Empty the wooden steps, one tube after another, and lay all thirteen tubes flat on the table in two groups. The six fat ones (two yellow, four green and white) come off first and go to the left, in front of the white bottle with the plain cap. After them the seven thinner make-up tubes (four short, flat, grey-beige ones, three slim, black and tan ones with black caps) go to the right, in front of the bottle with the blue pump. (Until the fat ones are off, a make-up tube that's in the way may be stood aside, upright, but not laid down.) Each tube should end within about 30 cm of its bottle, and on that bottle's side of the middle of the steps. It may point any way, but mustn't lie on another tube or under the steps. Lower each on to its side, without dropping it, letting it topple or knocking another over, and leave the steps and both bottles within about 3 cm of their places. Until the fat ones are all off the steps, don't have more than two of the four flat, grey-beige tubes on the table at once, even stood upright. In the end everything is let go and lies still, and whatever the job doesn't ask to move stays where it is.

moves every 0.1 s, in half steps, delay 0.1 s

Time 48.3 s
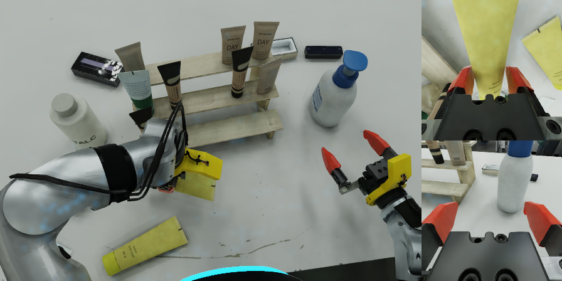C565 R561638314462518591592502538087e571632228 L478647296487599496479493402040e455583270

L475544506489500517500
L484530510499496508500e503532509
L488522510501496504500e497526506
L492510513504494501500
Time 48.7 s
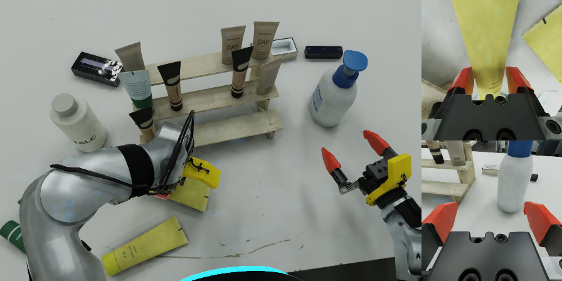C565 R561638314462518591592502538087e571632228 L476655295479597490477485404040e459588272

L494504513504494501500
L495502509504494501520
L495500509502496500520
L495500509502496500514
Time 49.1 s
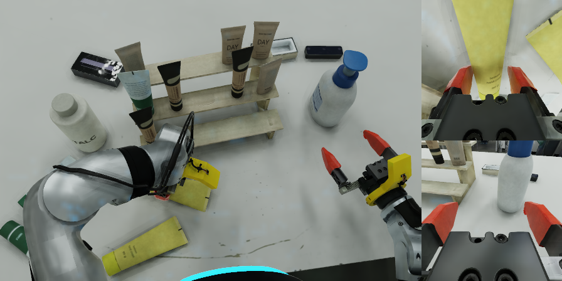C565 R561638314462518591592502538087e571632228 L476655296479597491478486403057e459589273

L495500507
L495500505
L493500505
L495500505
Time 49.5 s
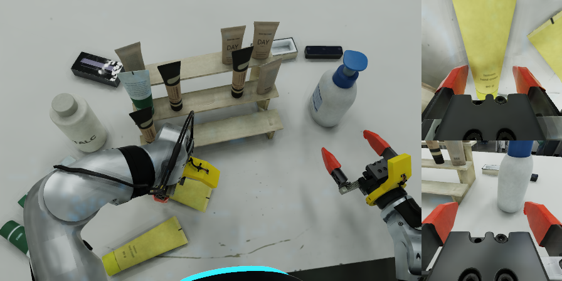C565 R561638314462518591592502538087e571632228 L476655296479597491478486403059e459589273

L497500504
hold
hold
hold
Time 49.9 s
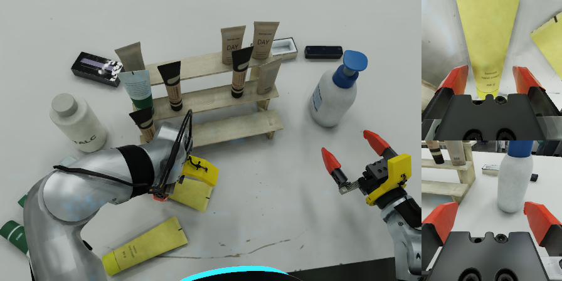C565 R561638314462518591592502538087e571632228 L475655297479597491479487403059e458589272

L500480500
L500460500
L502440502518494491500
L506436503533488483500
L507450507550480475500
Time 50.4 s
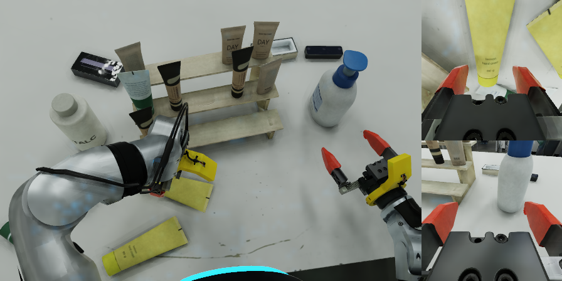C565 R561638314462518591592502538087e571632228 L474646298483599500483497401059e454585270

L514466512561482473500
L513476518563480471496
L515480520563478471500
L513480520559476469494
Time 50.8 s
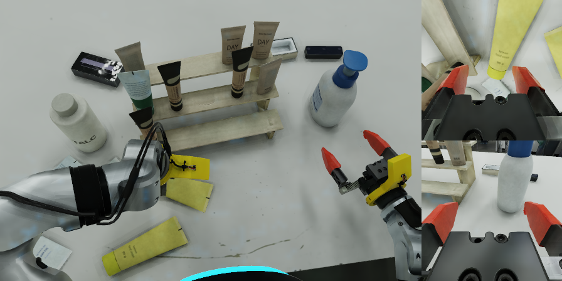C565 R561638314462518591592502538087e571632228 L476643301498594534499534406056e445587265

L511476520555474468500
L507474517551472467500
L508474515548472465500
L504470515546470463500
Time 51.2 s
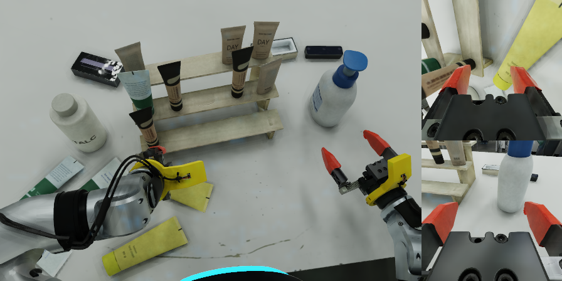C565 R561638314462518591592502538087e571632228 L476643303506580560524557421053e439601261

L506468515544470460500
L504468513545466456494e485550465
L502468512548464453494e482540459
L503476507547462446494
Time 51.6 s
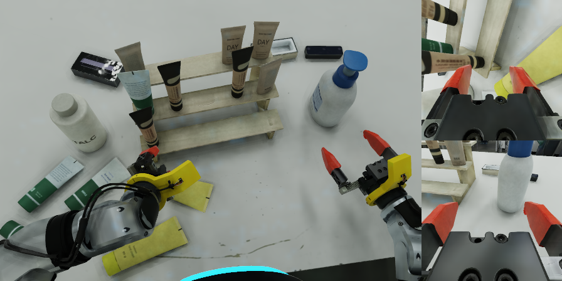C565 R561638314462518591592502538087e571632228 L475639305507560580553566447047e437614255

L508482501545462444500
L503472507549460447500
L501468508549460447500
L497470506549460447500
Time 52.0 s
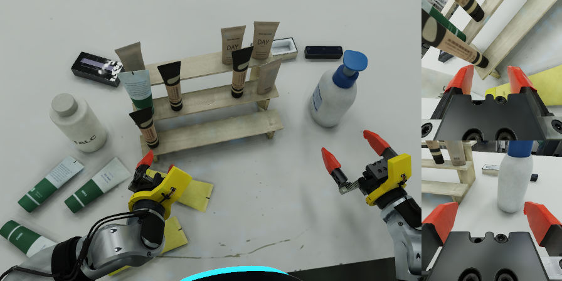C565 R561638314462518591592502538087e571632228 L476639305501538593582553478045e437624246

L495472503549460445500
L495478503547460446500
L493480503547460446500
L495486507542462450500
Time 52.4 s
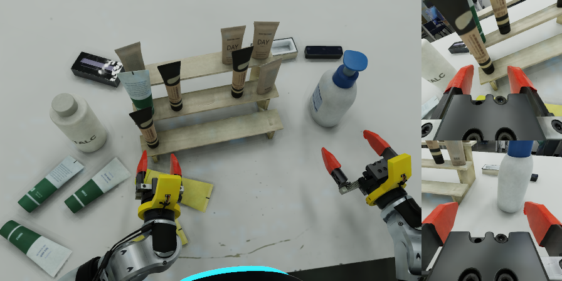C565 R561638314462518591592502538087e571632228 L474637307484514598596525512045e443634240

L492494511540464451500
L497496508527478470500
L500498500514490486500
L503496494505500497500
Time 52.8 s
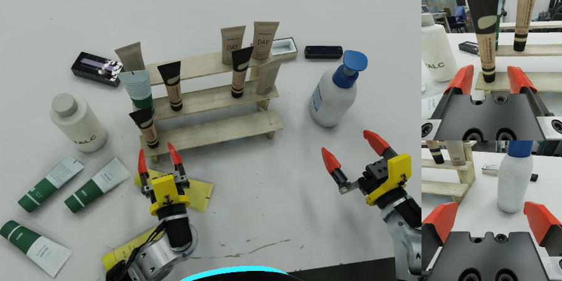C565 R561638314462518591592502538087e571632228 L472636309469501595595503531045e450640239

L509498493
L509498493
L511498494
L509498495
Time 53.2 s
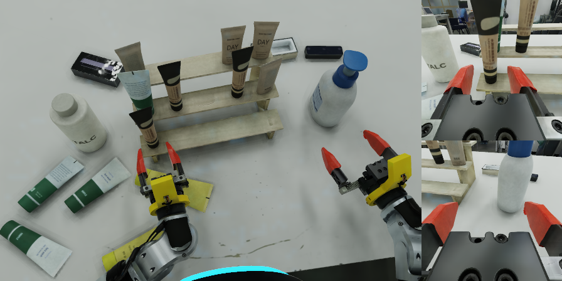C565 R561638314462518591592502538087e571632228 L473636309469501595595502531045e451640239

L507500497
L504500499
hold
hold
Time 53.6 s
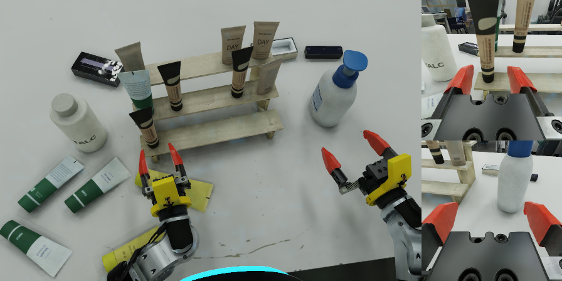C565 R561638314462518591592502538087e571632228 L474636309470501595595501530045e451640239

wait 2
L489500517
L477500533
L471502546
L472502550
L480502541
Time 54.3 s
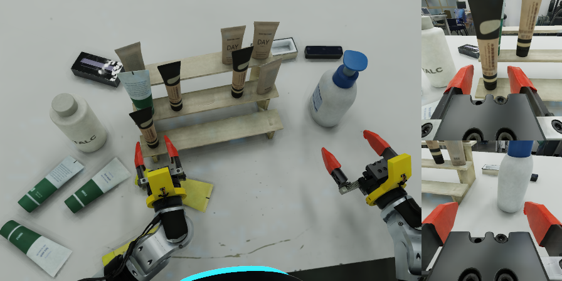C565 R561638314462518591592502538087e571632228 L470636315470500595595502530045e450639241

L485502534
L489502521498498498473
L492498511500498498473
L495498505500498498485
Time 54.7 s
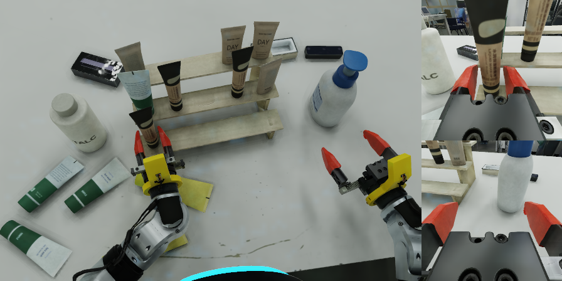C565 R561638314462518591592502538087e571632228 L469636318470501595595502530028e450638243

L495496505500500498491
L495498505500500498491
L495498505500500498490
L495490503
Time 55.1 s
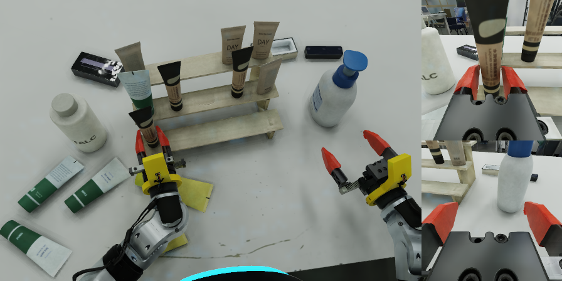C565 R561638314462518591592502538087e571632228 L469636319470501595595502530028e450638243

L498484502
L500474498
L501468494
L501478494
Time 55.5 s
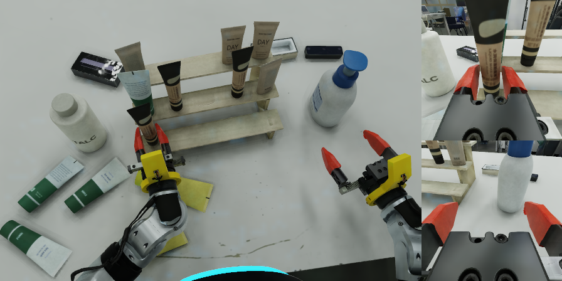C565 R561638314462518591592502538087e571632228 L469633319470502595595501530028e450638244

L500488498
L498496500
L498496500
L498496500
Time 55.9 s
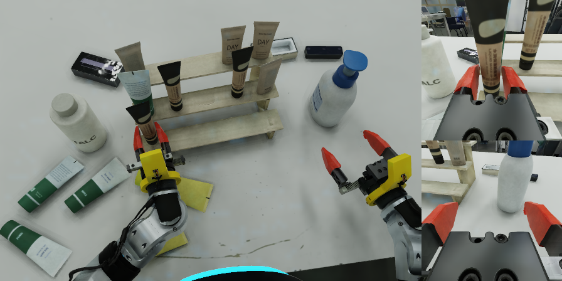C565 R561638314462518591592502538087e571632228 L469632318470502595595501530028e449637244

hold
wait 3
L512496486500504500490
L525492469500510500490
L555498486500522498490
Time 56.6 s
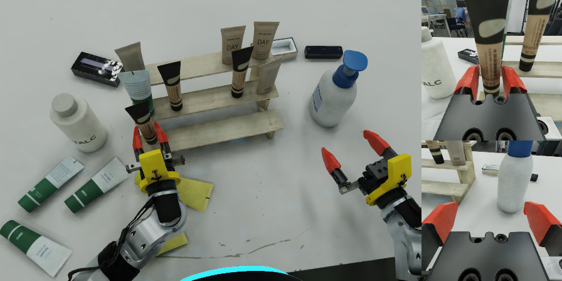C565 R561638314462518591592502538087e571632228 L470630316471501596596500529028e450637245

L579506512500530498490
L592508534500534500490
L594508536500532502490
L587508529500530502490
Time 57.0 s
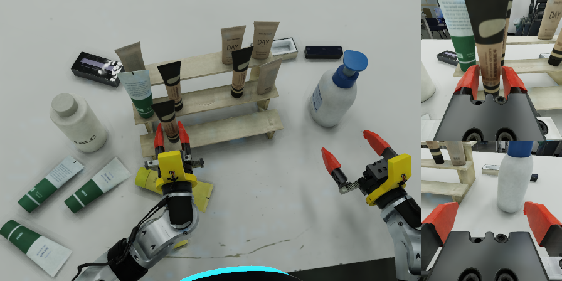C565 R561638314462518591592502538087e571632228 L484630320489501599599500511028e453637248

L580506522500526502490
L568508516499526504490
L562508516499524504490
L540518514500520502490
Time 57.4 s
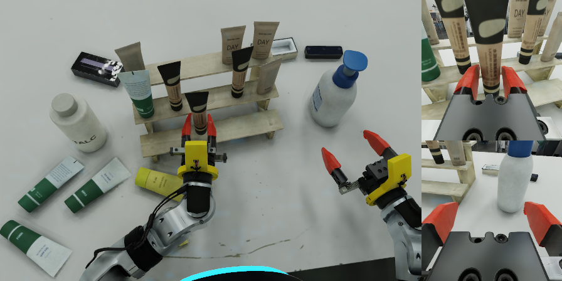C565 R561638314462518591592502538087e571632228 L495631324504502600600501496028e457637252

L526524514500514500490
L513516508500508500490
L506508503
L509500497
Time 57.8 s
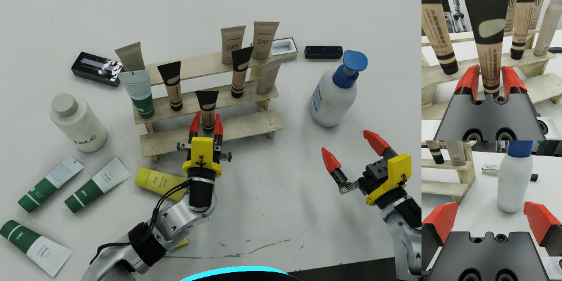C565 R561638314462518591592502538087e571632228 L498634326509503600600501491028e458636253

L506500499
L506500499
L506500499
L504498499
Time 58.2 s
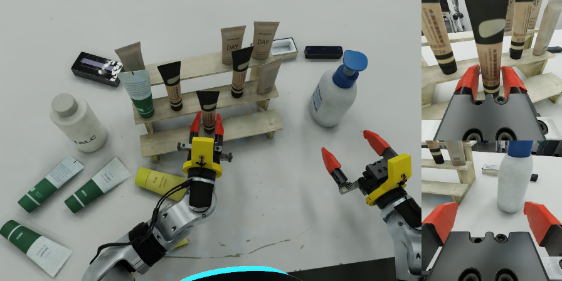C565 R561638314462518591592502538087e571632228 L498634326509503600600501491028e458636253

L504498499
hold
hold
L500504500
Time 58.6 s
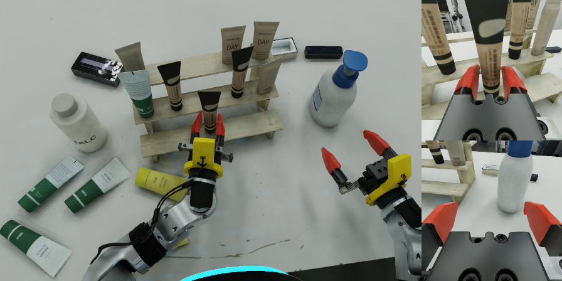C565 R561638314462518591592502538087e571632228 L498634326510502599600501490028e458637253

L500510500
L500514500
L500516500
L500514500
L500514500
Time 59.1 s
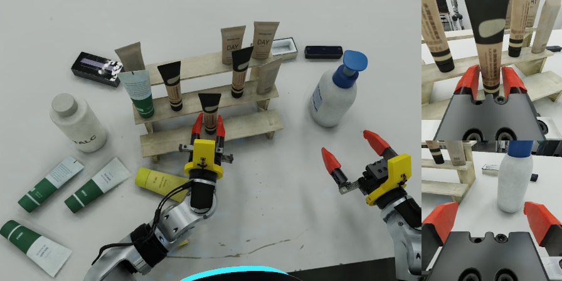C565 R561638314462518591592502538087e571632228 L498636326510502599600501490028e459637253

L498512498500500500516
L498510498500500500516
L498508498498500502511
L498506500
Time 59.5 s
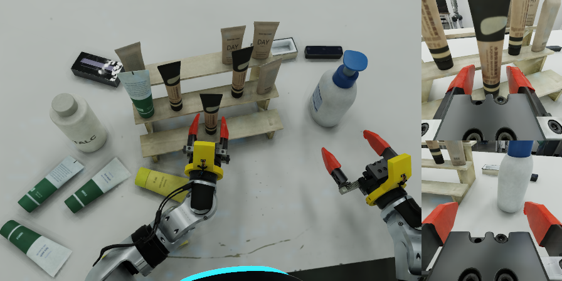C565 R561638314462518591592502538087e571632228 L499637326510501599599501490042e459637252

L498506500
L498506500
L500504500
hold
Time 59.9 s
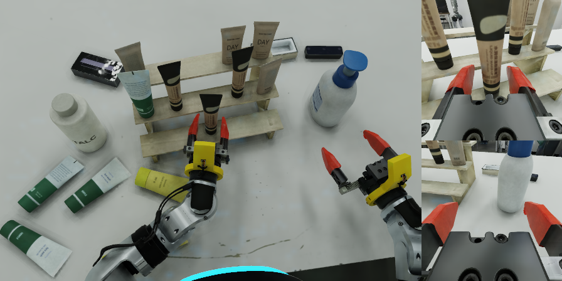C565 R561638314462518591592502538087e571632228 L499637326510501599599501490042e459637252

hold
hold
hold
L499500480
L496500459
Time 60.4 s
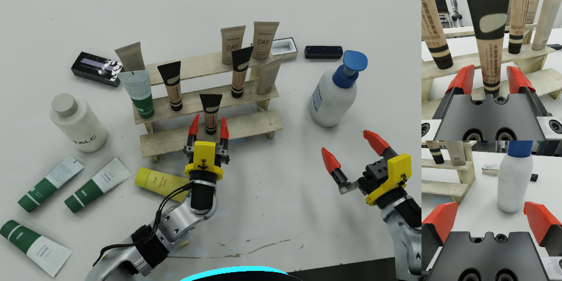C565 R561638314462518591592502538087e571632228 L499637325510502599599501490042e458638251

L483490449500494498500
L471478451500488498500
L443464473502482500505
L420460492500478500505
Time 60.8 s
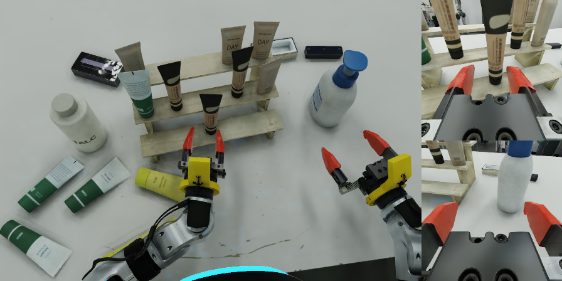C565 R561638314462518591592502538087e571632228 L494635317505502600600501495044e453638247

L404462506500478498507
L406466508501482496500
L410470509500484498505
L418470508502486498500
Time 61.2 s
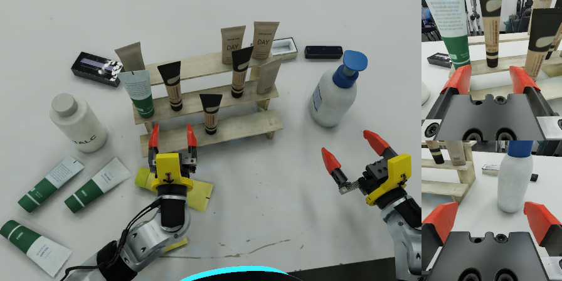C565 R561638314462518591592502538087e571632228 L478629318493502600600502507052e447635245

L435480516502488498500e483492489
L444488524502488498500e494498497
L464494521500490498500
L476498511500494500500
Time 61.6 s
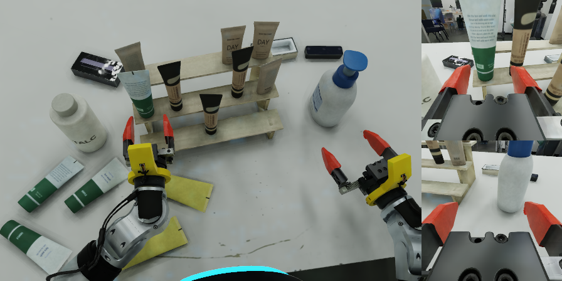C565 R561638314462518591592502538087e571632228 L469627321488502599599501512053e444633244

L489498504
L491498503
L491498503
L491498503
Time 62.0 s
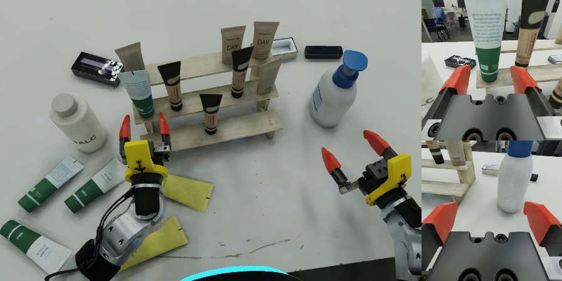C565 R561638314462518591592502538087e571632228 L469627321487502599599501513053e444633244

L494498501
L496498501
hold
hold
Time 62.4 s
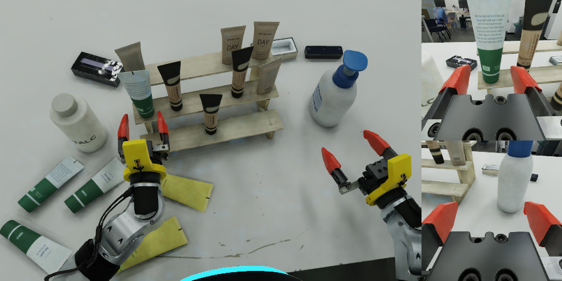C565 R561638314462518591592502538087e571632228 L468627322487502599599500513053e444633245

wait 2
L497498518
L497496536
L495496548
L495500548
L494502540
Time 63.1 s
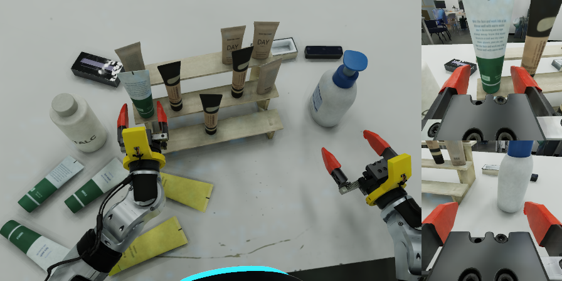C565 R561638314462518591592502538087e571632228 L467626328487502599599501513053e445632248

L495502532
L498500516500500500476
L501498508500500500476
L502496502502500500487
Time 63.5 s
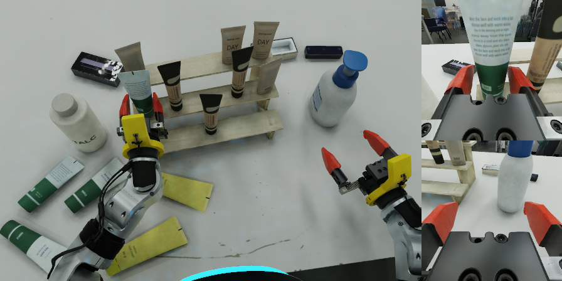C565 R561638314462518591592502538087e571632228 L466627332486503599599501514039e447632250

L502494502502500500492
L504494503502500500492
L504496501500500500492
L502488500
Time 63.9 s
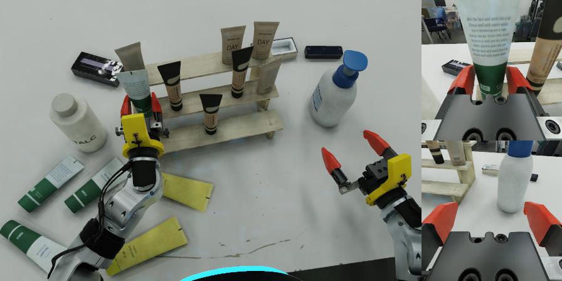C565 R561638314462518591592502538087e571632228 L466627332486503599599501514039e447632251

L502482500
L500472498
L499466494
L499474494
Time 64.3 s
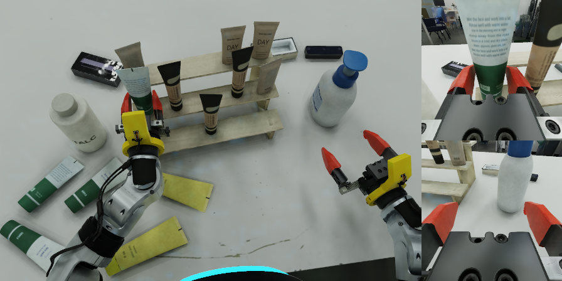C565 R561638314462518591592502538087e571632228 L467624332487503599599501513039e446631251

L500484498
L500492500
L498494500
L498494500
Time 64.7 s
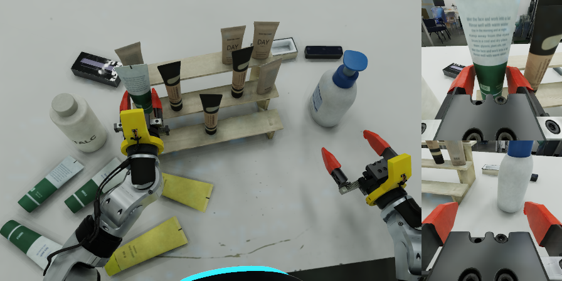C565 R561638314462518591592502538087e571632228 L467622331487503599599501513039e446630252

L498494500
L498496500
L500496500
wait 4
L503500482491512507490
L503500464480522515490
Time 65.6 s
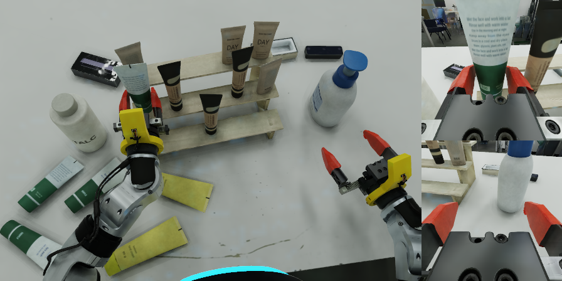C565 R561638314462518591592502538087e571632228 L466622331488503599599502512039e443628251

L504510458468536523490
L508522461458546526490
L501532466453548527490
L497534467453548527490
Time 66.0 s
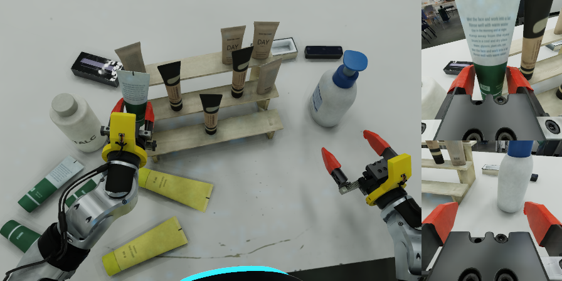C565 R561638314462518591592502538087e571632228 L466623324509524597597519486039e435620247

L491542464453548527490
L483548463451546529490
L478552460449542529490
L474556458449540529490
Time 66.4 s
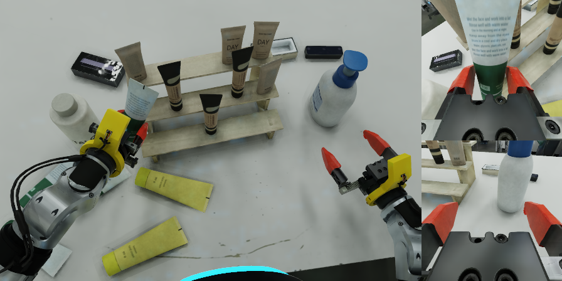C565 R561638314462518591592502538087e571632228 L465628318530551580584526452039e430608245

L464554454451536529490
L459554449451534529490
L454552440449534531490
L453550434445534532490
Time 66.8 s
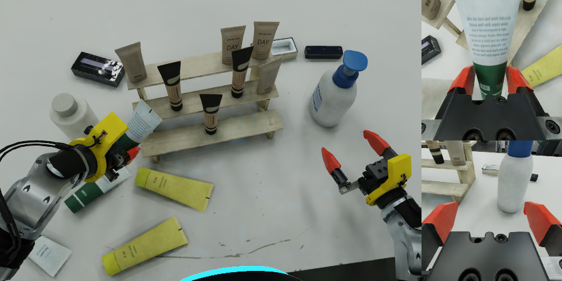C565 R561638314462518591592502538087e571632228 L461635309537575554564521426039e429601245

L447546425442530534490
L442544416440528533490
L439542408438524533490
L440536404438524533490
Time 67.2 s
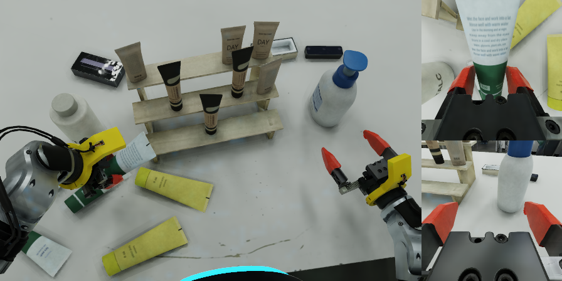C565 R561638314462518591592502538087e571632228 L454640296529594519544505410039e429596245

L442534404443522532490
L443534408445520530490
L454544428456514526490
L463550448464510521490
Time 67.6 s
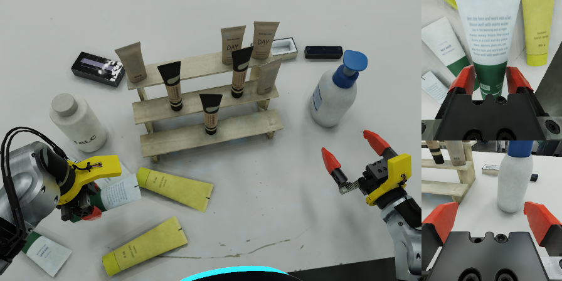C565 R561638314462518591592502538087e571632228 L446645281513598486532482407039e429595245

L478552472478506513490
L484550485487502506490
L486540496495496503490
L488530498497496504490e503498509
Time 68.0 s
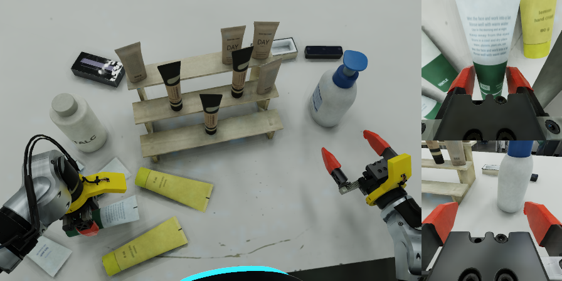C565 R561638314462518591592502538087e571632228 L445653277508597476528475407039e429597247

L492520499e505492509
L495518493496494501490
L493516491494494499518
L493508495496494499518
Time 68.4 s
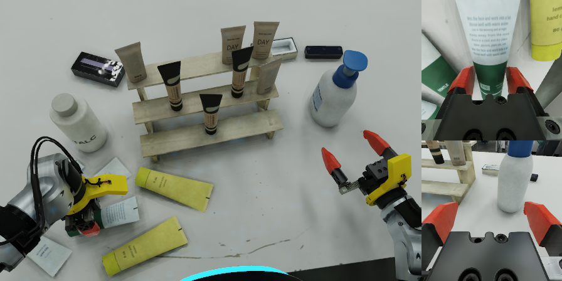C565 R561638314462518591592502538087e571632228 L444655278506597478528477407042e430596248

L495506495496496501513
L495506493496496501500
L495506493496496501500
L495504495
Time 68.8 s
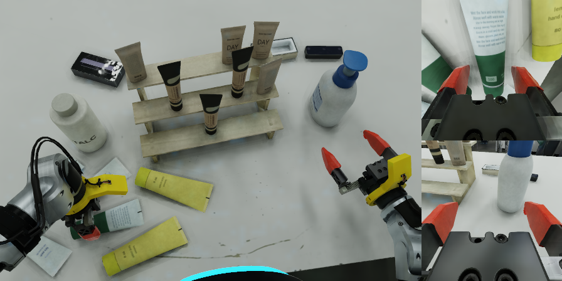C565 R561638314462518591592502538087e571632228 L444655278506597477529476407055e430596248

L496504497
hold
hold
hold
